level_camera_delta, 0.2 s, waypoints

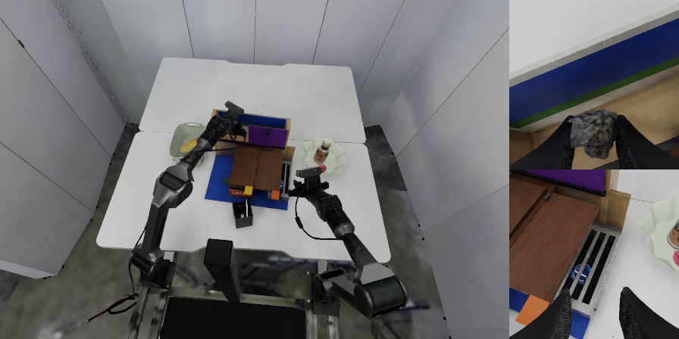R 192 834 461, -19 65 74, 97 0 24, 32. L -64 852 740, 19 74 65, 87 17 -46, 28. Camera 1065, 2 85 52, 100 -3 0

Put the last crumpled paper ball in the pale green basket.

R500500500500500500501 L501488497498501500472
